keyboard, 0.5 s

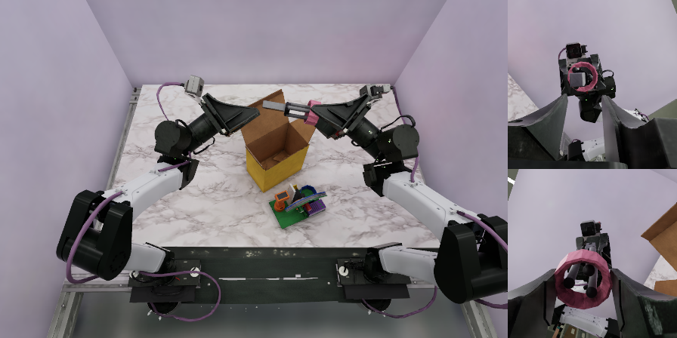R 148 480 420, -76 -31 56, -5 90 43, 57. L -1 479 419, 81 -38 45, -7 -83 -56, 38. Camera 848, 0 88 48, 100 0 0

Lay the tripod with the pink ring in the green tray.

R> x41 L> d14 r6 w8 x1
